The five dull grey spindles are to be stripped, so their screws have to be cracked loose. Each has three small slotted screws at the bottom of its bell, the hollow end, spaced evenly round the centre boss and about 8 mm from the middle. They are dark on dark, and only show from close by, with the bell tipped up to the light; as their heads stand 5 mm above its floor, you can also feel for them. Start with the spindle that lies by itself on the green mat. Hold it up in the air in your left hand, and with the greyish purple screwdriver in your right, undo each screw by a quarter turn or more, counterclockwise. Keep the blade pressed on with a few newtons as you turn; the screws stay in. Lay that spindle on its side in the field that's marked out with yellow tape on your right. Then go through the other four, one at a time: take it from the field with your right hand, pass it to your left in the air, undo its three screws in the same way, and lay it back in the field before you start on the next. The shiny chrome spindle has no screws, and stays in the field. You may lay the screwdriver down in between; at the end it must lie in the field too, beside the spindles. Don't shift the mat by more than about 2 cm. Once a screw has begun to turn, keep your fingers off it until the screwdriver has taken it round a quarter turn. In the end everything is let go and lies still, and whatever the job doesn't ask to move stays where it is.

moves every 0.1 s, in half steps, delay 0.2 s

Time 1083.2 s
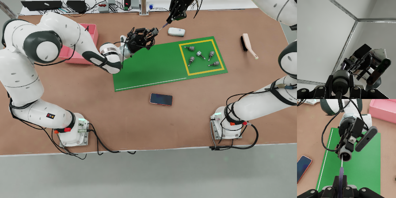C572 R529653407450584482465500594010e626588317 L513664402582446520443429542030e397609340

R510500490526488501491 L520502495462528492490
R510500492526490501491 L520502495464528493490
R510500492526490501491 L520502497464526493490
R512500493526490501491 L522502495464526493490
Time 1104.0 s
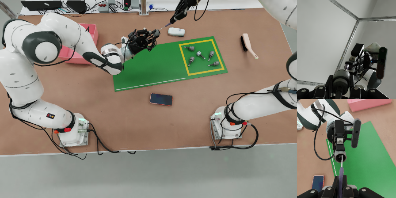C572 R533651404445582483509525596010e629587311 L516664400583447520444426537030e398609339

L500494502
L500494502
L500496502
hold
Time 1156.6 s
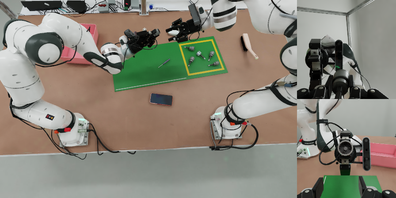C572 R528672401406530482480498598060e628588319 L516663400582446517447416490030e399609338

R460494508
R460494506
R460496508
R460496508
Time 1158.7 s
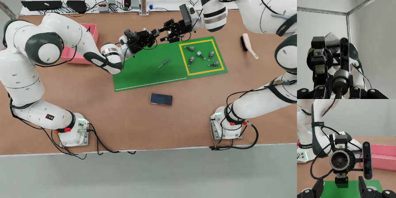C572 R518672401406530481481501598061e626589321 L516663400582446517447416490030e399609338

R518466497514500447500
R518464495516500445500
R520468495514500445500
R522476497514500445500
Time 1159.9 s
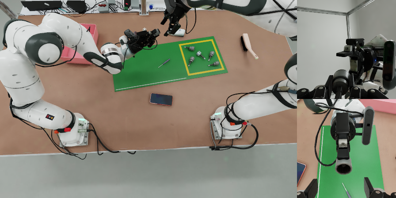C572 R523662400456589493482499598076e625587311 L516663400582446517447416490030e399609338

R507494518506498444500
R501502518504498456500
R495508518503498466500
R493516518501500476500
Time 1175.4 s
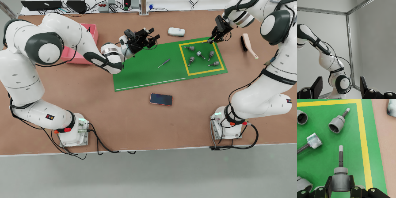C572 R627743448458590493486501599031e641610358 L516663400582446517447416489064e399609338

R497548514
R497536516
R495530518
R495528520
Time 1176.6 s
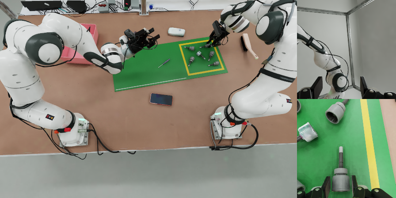C572 R627752448459591493486501599045e641615361 L516663400582446517447416489064e399609338

R502504504
hold
R502496498
R502494496
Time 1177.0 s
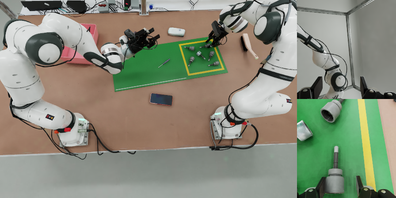C572 R626754450458591493485500599052e641617363 L516663400582446517447416489064e399609338

R502496496
R502496496
R502496496
R502472496503500484500
R502450496503500468500
R500428492506500454500
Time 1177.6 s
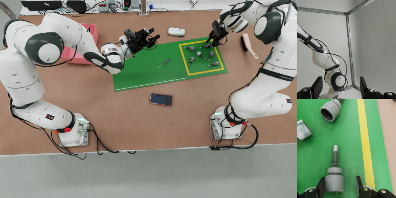C572 R627753450458591494485500599052e640616362 L516663400582446517447416489064e399609338

R499414484504502444500
R493414474507502440500
R491422470507502440500
R472438459506498456482
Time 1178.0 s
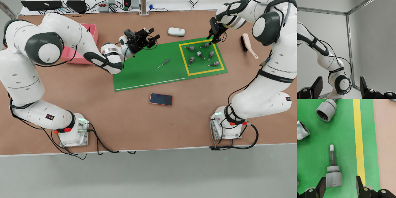C572 R627745453476597497484500599052e634612358 L516663400582446517447416489064e399609338

R454452450505492470482
R452462450503488482483
R448472448503488486500
R442478448502488490500
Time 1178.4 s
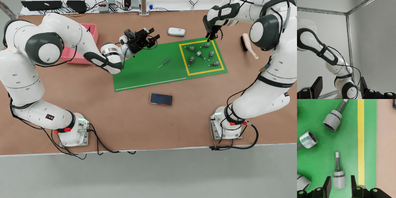C572 R619736449495600499481500598035e626605350 L516663400582446517447416489064e399609338

R434482447502486490500
R452486456502490492500
R448484456502490492500e497478468
R444484456502488492500
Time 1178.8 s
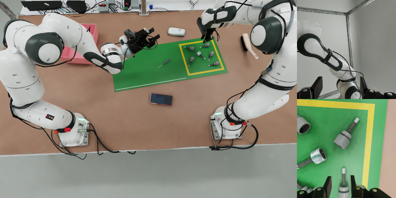C572 R609734444497600499473500596034e623602346 L516663400582446517447416489064e399609338

R434482453502488494500
R452484462502492494500
R452484460504490494500
R448484458504488492500
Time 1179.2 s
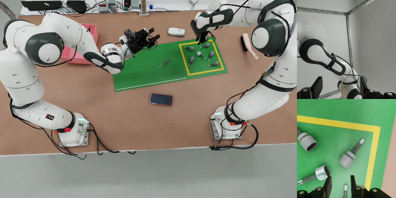C572 R598732439497600498466501594034e621600343 L516663400582446517447416489064e399609338

R434484451504486492500
R450484460504490492500
R446484458504490494500
R446484458504490494500
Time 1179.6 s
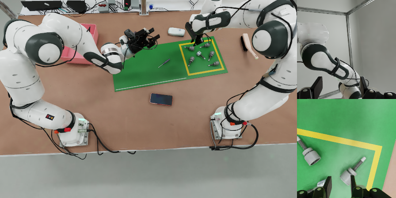C572 R586731433497600498458500591034e620599340 L516663400582446517447416489064e399609338

R436484455504488494500
R454486462504492492500
R450484460504490492500
R446484460502488492500
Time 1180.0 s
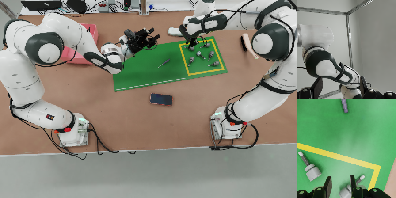C572 R576730429497600498452500588034e618598338 L516663400582446517447416489064e399609338

R436484455502486492500
R454484462502490492500
R450488462502490492500
R445490464502488492500
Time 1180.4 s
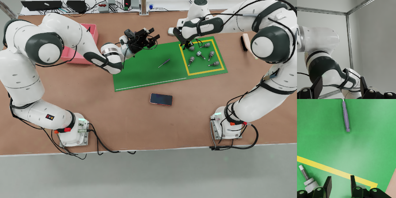C572 R567729424497600499447499585034e616598337 L516663400582446517447416489064e399609338

R436492459502486492500
R451492470502490492500
R449508474502494492500
R449526476502496492500
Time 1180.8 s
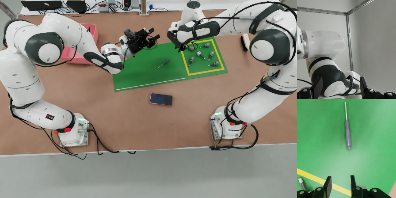C572 R557729418496600498440499580034e613598335 L516663400582446517447416489064e399609338

R445538478502498490500
R455538486504500492500
R460544494504500492500
R470546503506502494500
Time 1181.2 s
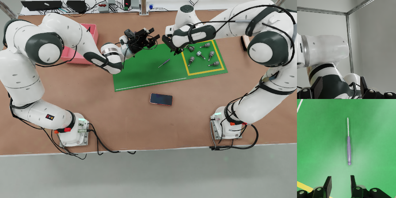C572 R549731413497600497438500578034e611599335 L516663400582446517447416489064e399609338

R476544505506502494500
R478540505506502494500
R480534505504502494500
R482528505504502494500
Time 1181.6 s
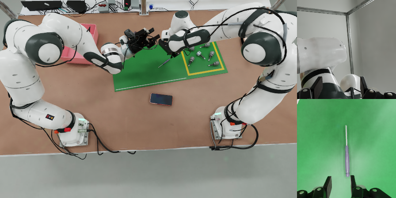C572 R545737411497600498437500578034e607602337 L516663400582446517447416489064e399609338

R484522505504502494500
R486522505506502494500
R486520505506502494500
R486522505506502494500
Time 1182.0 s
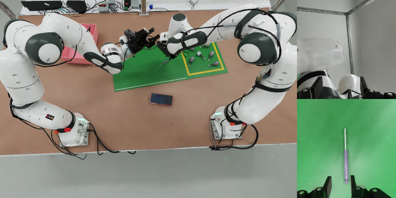C572 R542741410497600497437500578034e605604339 L516663400582446517447416489064e399609338

R488518505504502494500
R492514508504502494500
R494508510504502494500
R496506510506502494500
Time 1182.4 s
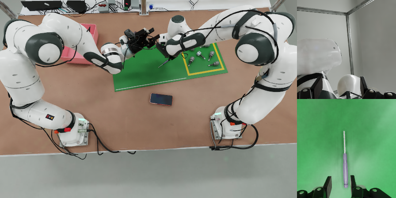C572 R541742410497600497437500578034e604605340 L516663400582446517447416489064e399609338

R496504508506502494500
R496506506504502494500
R498504504
R500504504
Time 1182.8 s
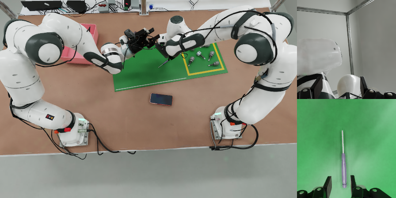C572 R541743410499600499437500578034e604605340 L516663400582446517447416489064e399609338

R504502504
R504500502
R504498500
hold
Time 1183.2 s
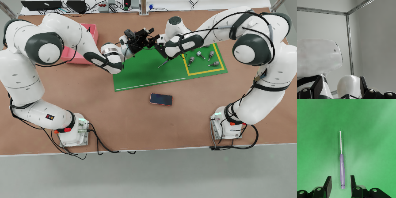C572 R540744411500600500438500578034e603606340 L516663400582446517447416489064e399609338

hold
R500498496
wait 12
R502516502
R502530502500498500500
R504542504
R502542504
R500544506
R498542510
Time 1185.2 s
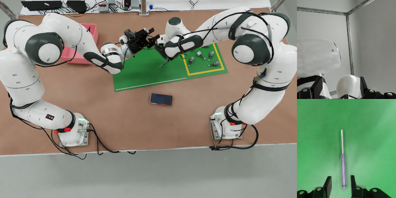C572 R541745410501600499438501578034e602607341 L516663400582446517447416489064e399609338

R498540512
R498532512
R496530512
R496530512
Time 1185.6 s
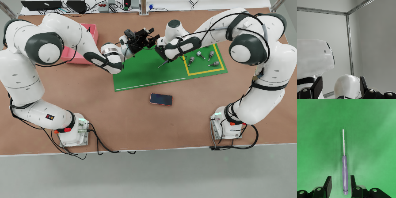C572 R541750410502600499438502578034e601608342 L516663400582446517447416489064e399609338

R495532514
R495534514
R495530514
R495524514
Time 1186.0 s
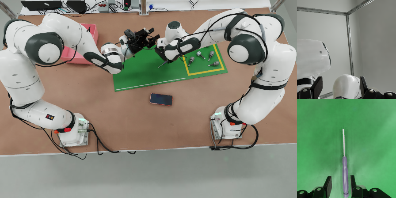C572 R541752410501600499437502578034e600609343 L516663400582446517447416489064e399609338

R495518514
R495514514
R496512512
R498510508
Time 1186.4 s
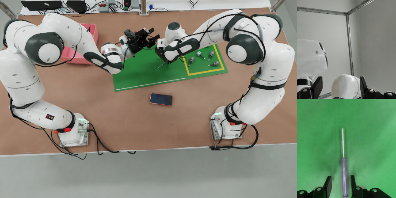C572 R541753410501600499437501578034e600610344 L516663400582446517447416489064e399609338

R498506504
hold
hold
hold
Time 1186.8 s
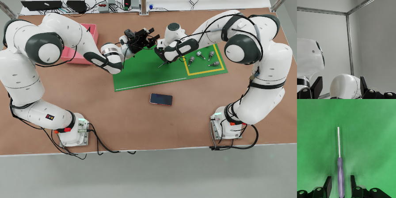C572 R541755411501600500437500578034e599612345 L516663400582446517447416489064e399609338

hold
hold
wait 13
R502498498500500500466
R502500498500500500466
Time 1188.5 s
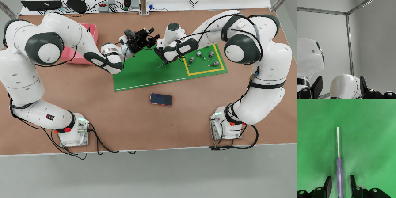C572 R540755412500600500437500578034e599612345 L516663400582446517447416489064e399609338

R502500496500500500468
R502500496500500500485
R502500496500500500491
R502500496500500500491
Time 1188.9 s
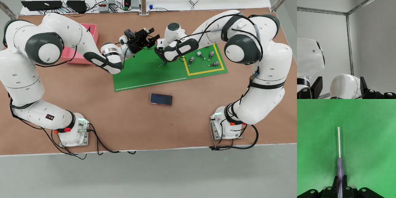C572 R540755412500600500437500578010e599612345 L516663400582446517447416489064e399609338

R502500498500500500491
hold
hold
hold
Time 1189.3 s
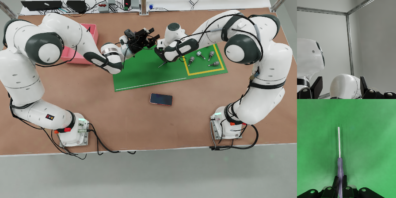C572 R541755411501600500437500578010e600611344 L516663400582446517447416489064e399609338

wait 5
R500452500
R500404500
R530378495500504500491
R561370489498508500491
R589408482498510500491
R605450476496508500491
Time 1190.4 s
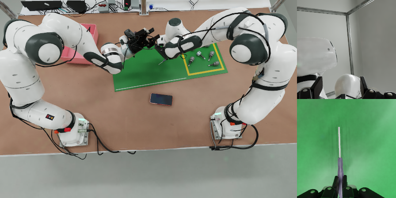C572 R541744413500600501438499578010e603607341 L516663400582446517447416489064e399609338

R607484472496508500491
R579502477496506502491
R571504481498508502491
R569502485498508504491
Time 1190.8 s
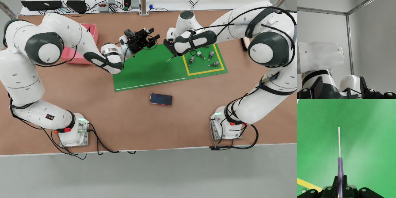C572 R557735411502600501440500580010e612598334 L516663400582446517447416489064e399609338

R577498485498508504491
R561494489500508506491
R565492489500508506491
R569490489500508506491
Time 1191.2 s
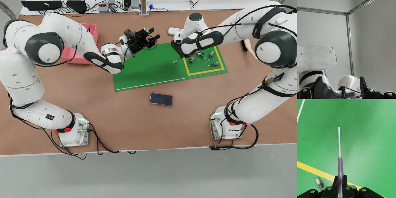C572 R569736409503600500443501582010e616595331 L516663400582446517447416489064e399609338

R579492487500510506491
R562492491500508504491
R564490491500508504491
R567490489500508504491
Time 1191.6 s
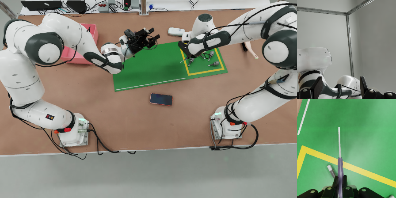C572 R583736407502600500445501584010e621593328 L516663400582446517447416489064e399609338

R576490491500508506491
R562490493500508506491
R566494493502508506491
R568498493502510506491
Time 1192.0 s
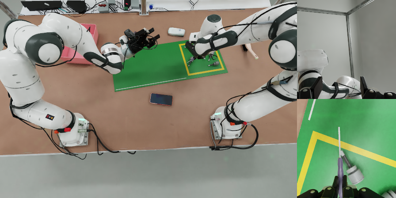C572 R593736406502600499447502585010e624591326 L516663400582446517447416489064e399609338

R576502491502510506491
R558500494500508504491
R540514498500506504491
R522528501502504504491
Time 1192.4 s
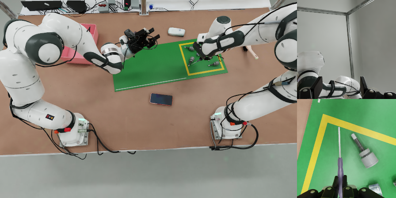C572 R605737404502600499450502587010e628590324 L516663400582446517447416489064e399609338

R506546504502504504491
R500558506
R498552512
R495552516
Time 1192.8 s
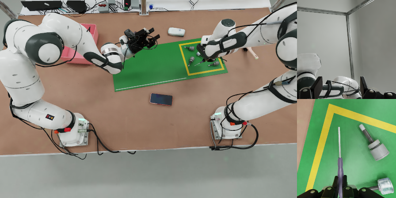C572 R610740403501600500451501587010e629590324 L516663400582446517447416489064e399609338

R493548518
R493542520
R491538520
R489532520
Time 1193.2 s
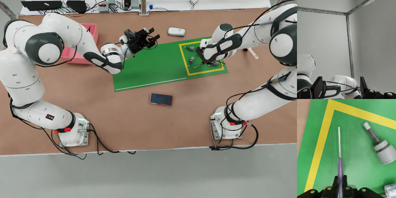C572 R611747402501600500451501587010e627592329 L516663400582446517447416489064e399609338

R489530522
R489524522
R491524524
R491526524
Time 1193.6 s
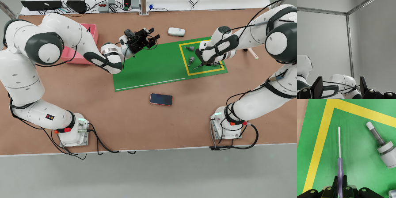C572 R611751401501600500451501587010e625594332 L516663400582446517447416489064e399609338

R491524526
R491520526
R489516526
R489512526
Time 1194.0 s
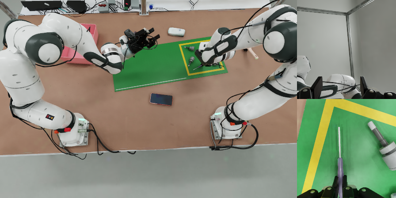C572 R611753401501600500451501587010e625594334 L516663400582446517447416489064e399609338

R489510524
R491510522
R495510514
R500506506
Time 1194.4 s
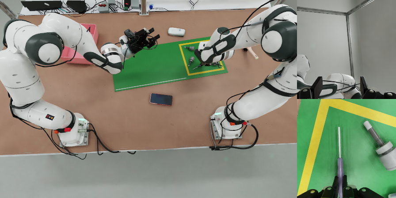C572 R610753403501600500452500588010e624595335 L516663400582446517447416489064e399609338

hold
hold
R500496496
R500494496
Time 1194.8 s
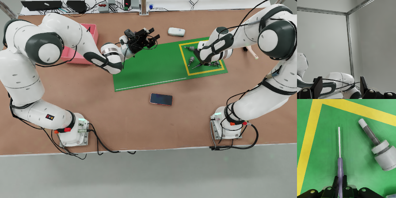C572 R609755405501600500453501588010e623597338 L516663400582446517447416489064e399609338

R500494496
R500494496
R500494496
R500494496
R500494496
R500494496
R500496496
R500496496
R500498494
R500500494
R500500494
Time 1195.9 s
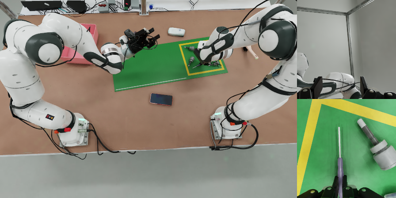C572 R609754405500600500453500588010e623597337 L516663400582446517447416489064e399609338

hold
hold
hold
hold
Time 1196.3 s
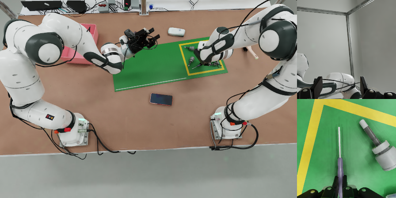C572 R609754404500600500452500588010e623596337 L516663400582446517447416489064e399609338

R500500502500500500525
R500500502500500500525
R500500502500500500525
R500500502500500500513
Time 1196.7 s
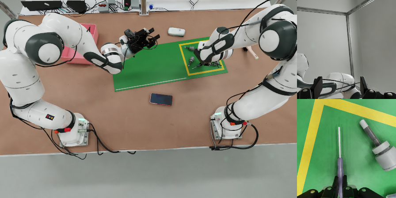C572 R609754404500600500452500588016e623596337 L516663400582446517447416489064e399609338

hold
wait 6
R500462502
R500426502
R500390500
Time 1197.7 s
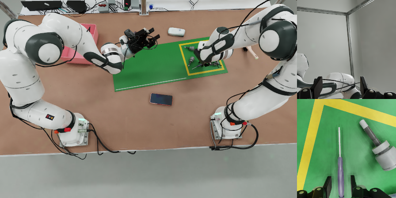C572 R609754404500600500452500588035e624596336 L516663400582446517447416489064e399609338

R502368500
R506360498
R508362494
R508370494
